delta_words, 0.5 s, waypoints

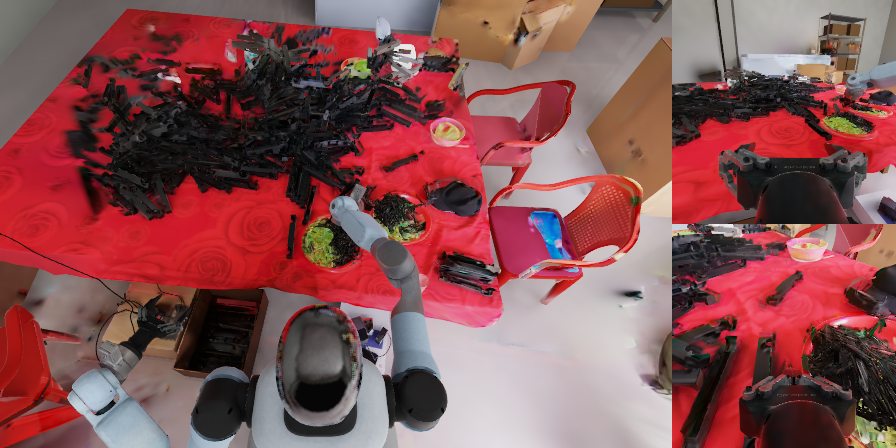R 183 1221 917, 43 66 62, 82 0 -57, 1. L -456 1033 387, 37 27 89, 92 0 -38, 104. Camera 1246, 2 84 55, 100 -3 0

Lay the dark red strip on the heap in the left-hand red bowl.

R right 8 down 15 away 1 tipaway 0 close 1
